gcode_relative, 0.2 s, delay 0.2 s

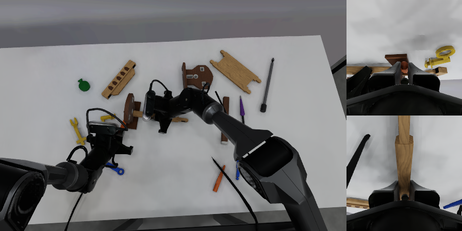R 424 77 26, 8 54 -84, -99 15 0, 18. L 363 193 45, 69 -23 -69, 31 95 -1, 12. Camera 177 18 774, 31 -1 -95, -3 -100 0

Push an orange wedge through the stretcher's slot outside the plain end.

T1 G91 G1 X0.7 Y-0.5 Z-0.3 A0.0 B0.0 C0.0 S2.9
T2 G91 G1 X2.1 Y-0.1 Z1.7 A-0.1 B-0.3 C0.1 S0.0
